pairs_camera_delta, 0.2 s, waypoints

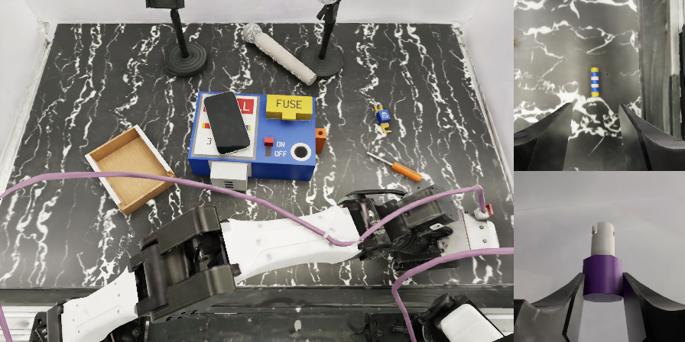R 480 -114 472, -18 -95 27, 7 -29 -96, 36. L 304 145 653, 77 29 57, -3 91 -42, 45. Camera 717, 0 -42 -91

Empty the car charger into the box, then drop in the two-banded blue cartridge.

R: position x=-1 y=+0 z=+0 rotation rx=-0.1 ry=-0.1 rz=-0.1 grip=-36 | L: position x=+4 y=+7 z=+20 rotation rx=+0.0 ry=-1.0 rz=-1.5 grip=-1
